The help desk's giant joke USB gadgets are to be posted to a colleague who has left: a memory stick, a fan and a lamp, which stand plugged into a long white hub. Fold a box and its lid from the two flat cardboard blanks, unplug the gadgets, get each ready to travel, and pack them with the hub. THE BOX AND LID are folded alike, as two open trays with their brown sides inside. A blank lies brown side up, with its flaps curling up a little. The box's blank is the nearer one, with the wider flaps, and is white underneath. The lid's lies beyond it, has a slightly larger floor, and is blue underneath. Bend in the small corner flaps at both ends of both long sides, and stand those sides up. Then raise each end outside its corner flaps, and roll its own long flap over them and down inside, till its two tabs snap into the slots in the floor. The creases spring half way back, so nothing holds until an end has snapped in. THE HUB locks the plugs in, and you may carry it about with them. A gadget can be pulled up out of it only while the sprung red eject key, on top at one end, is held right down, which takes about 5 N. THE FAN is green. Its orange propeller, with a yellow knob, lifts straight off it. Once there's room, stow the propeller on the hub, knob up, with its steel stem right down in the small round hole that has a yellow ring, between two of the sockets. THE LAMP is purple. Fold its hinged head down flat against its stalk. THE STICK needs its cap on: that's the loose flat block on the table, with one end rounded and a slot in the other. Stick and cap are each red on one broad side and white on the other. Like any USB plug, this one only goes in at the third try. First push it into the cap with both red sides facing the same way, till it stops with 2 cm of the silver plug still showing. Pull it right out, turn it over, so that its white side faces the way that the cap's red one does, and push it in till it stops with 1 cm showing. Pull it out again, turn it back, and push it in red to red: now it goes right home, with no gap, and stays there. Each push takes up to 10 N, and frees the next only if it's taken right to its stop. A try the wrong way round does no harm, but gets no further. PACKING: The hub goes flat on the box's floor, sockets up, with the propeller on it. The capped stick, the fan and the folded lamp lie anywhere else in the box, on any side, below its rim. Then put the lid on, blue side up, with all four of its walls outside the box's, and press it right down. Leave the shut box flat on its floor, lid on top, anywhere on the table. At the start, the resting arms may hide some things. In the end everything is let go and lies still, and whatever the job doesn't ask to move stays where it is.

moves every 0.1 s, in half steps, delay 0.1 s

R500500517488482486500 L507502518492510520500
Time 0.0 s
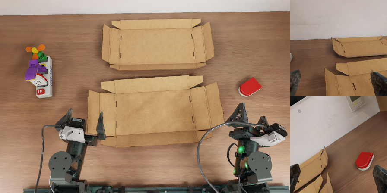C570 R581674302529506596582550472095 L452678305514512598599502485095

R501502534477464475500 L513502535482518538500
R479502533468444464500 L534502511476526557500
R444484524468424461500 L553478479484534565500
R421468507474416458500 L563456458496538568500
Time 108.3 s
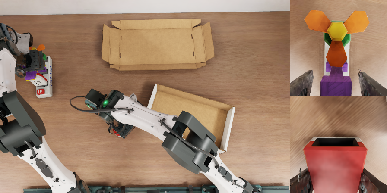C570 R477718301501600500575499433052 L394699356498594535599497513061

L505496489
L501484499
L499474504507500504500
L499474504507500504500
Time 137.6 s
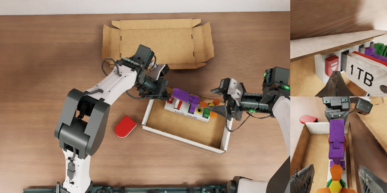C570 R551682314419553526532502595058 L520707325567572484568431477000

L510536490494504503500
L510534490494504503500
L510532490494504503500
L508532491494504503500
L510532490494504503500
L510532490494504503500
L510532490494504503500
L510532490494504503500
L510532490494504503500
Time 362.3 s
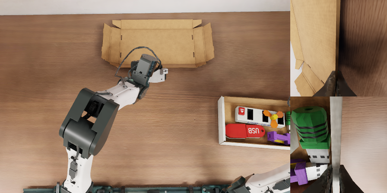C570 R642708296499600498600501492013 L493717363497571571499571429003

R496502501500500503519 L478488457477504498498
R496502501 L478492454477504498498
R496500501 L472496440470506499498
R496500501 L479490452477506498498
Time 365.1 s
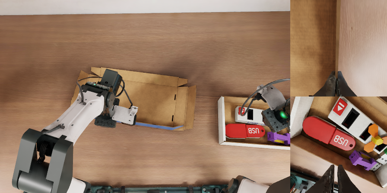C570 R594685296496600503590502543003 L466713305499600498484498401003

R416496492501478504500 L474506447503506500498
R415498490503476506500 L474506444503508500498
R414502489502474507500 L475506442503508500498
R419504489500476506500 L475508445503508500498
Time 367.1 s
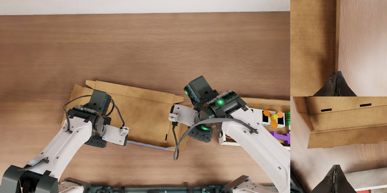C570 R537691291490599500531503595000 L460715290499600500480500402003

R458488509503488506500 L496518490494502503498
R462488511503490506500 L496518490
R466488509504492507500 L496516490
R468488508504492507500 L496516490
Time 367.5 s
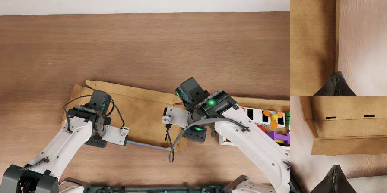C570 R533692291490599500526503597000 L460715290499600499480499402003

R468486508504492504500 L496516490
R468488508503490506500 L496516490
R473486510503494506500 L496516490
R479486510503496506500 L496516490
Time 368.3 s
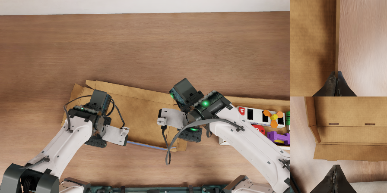C570 R529692291489599500521503598000 L460715290499600499480499402003

R486486509504498504500 L496514490
R486486509504498504500 L496514490
R486486509503498506500 L496514490
R486486509504498504500 L496514490
R489488509 L496514490
R490490507 L496514490
R490490507 L496514490
R490490507 L496514490
R490490507 L496514490
R490490507 L496514490
R490490507 L496514490
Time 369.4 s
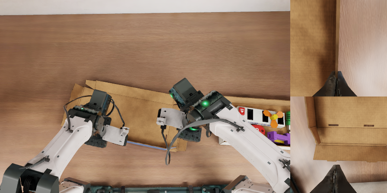C570 R529691291488599500521502598000 L460715290499600499480499402003

R492492506 L496514490
R494496503 L496514490
L496514490
L496514490
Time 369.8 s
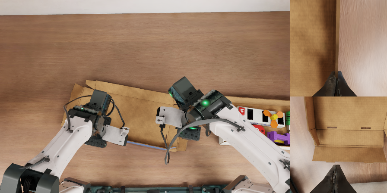C570 R528690292487599502521501598000 L460715290499600499480499402003

L496514490
R493516476499500496500 L496514490
R485532452496500490500 L496514490
R489544439494502486500 L496514490
R500554431494508480500 L496514490
R503558431497510477500 L496514490
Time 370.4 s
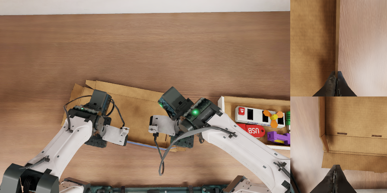C570 R522694284490600500515502599000 L460715290499600499480499402003

R506552439498510479500 L496514490
R513560455498512482500 L496514490
R516574469498512484500 L496514490
R525584480497512486500 L496514490
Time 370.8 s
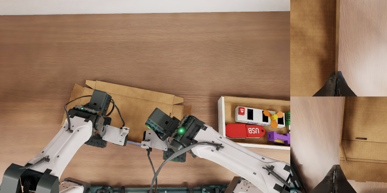C570 R519701277494600499516502599000 L460715290499600499480499402003

R529586487497510486500 L496514490
R531558491498508487500 L496514490
R530534490498506487500 L496514490
R524518518500504492500 L496514490
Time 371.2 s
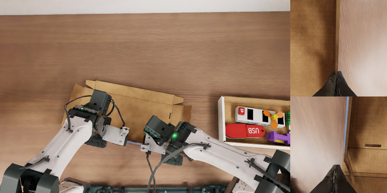C570 R519711275497600498519502598000 L460715290499600499480499402003

R523516545500504492500 L496514490
R507512559500502492500 L496514490
R484502568 L496514490
R487500548 L496514490
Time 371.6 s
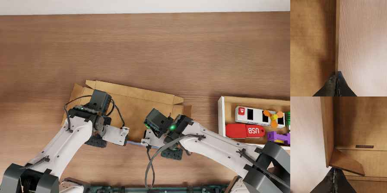C570 R519713281499600497521503598000 L460715290499600499480499402003

R500500525 L496514490
R513464515500498497514 L496514490
R517428520499500499507 L496514490
R511436552499500501526 L496514490
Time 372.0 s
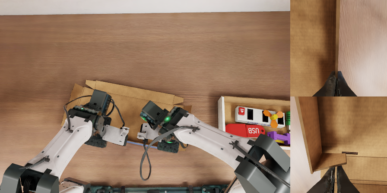C570 R518709285502600496520503598010 L460715290499600499480499402003

R504458576497500506521 L496514490
R504484585493498504512 L496514490
R510504579486496500526 L496514490
R507508576486494500526 L496514490
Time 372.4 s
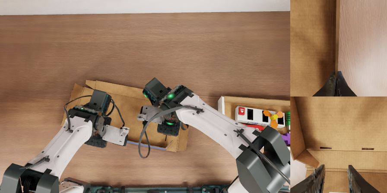C570 R517704300499600495522505597043 L460715290499600499480499402003

R504504579486494503512 L496514490
R505502552490494502500 L496514490
R507504554490496502526 L496514490
R507502559487496502526 L496514490
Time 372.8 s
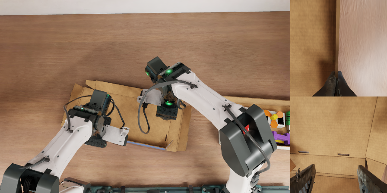C570 R517704311498600491521510597061 L460715290499600499480499402003

R506504578486498503512 L496514490
R509508554489498500500 L496514490
R508524541490498502511 L496514490
R506536534490498502511 L496514490
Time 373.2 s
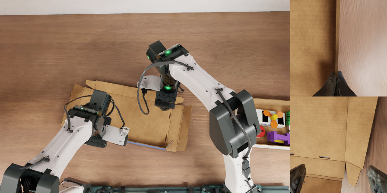C570 R516705323497599486520514597085 L460715290499600499480499402003

R507560518490498502505 L496514490
R513578498490500499500 L496514490
R514558488493500499500 L496514490
R518540478490500496500 L496514490
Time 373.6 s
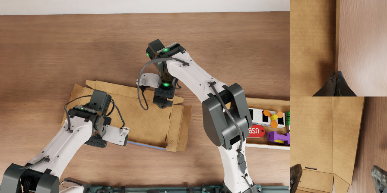C570 R515713327495599485519516597090 L460715290499600499480499402003

R514522463490500496500 L496514490
R509516450491500497500 L496514490
R511512455491500497500 L496514490
R507496470 L496514490
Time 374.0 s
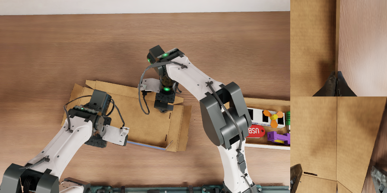C570 R516717323497598482519518596090 L460715290499600499480499402003

R504478467 L496514490
R502466458 L496514490
R499460446 L496514490
R496460441 L496514490
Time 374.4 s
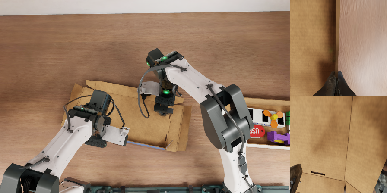C570 R516714321497599483519517597090 L459715290499600499479499402003

R496472446 L496514490
R498486456494502500500 L496514490
R504502490492502500500 L496514490
R510510515492500500500 L494514492
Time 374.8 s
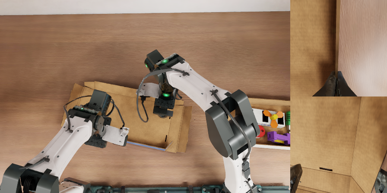C570 R515711318497599485520515597090 L459715290499600499479499402003

R522514529492500500500 L494514492
R533518535493500502500 L496514490
R557512513493500499500 L496514490
R562504496 L496514490
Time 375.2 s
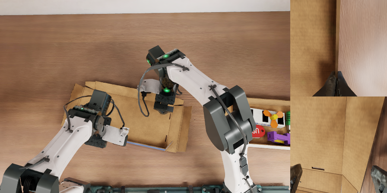C570 R518713324496599484520517597090 L459715290499600499479499402003

R558502481 L494514492
R545498477 L494514492
R538488484 L496514490
R535484487 L494514492
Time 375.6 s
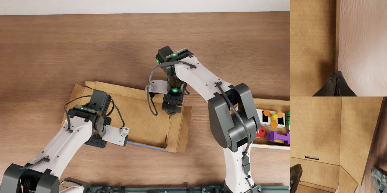C570 R524715322497598480519520596090 L459715290499600499479499402003

R539486485 L494514492
R538488487 L496514490
R535490487 L496514490
R535490487 L494514492
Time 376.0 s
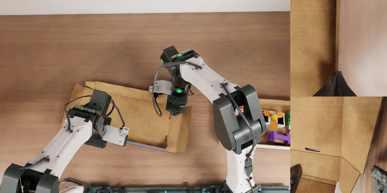C570 R527714321497598480519520596090 L459715290499600499479499402003

R535490487 L494514492
R532490487 L496514490
R527490490 L496514490
R522490488 L494514492
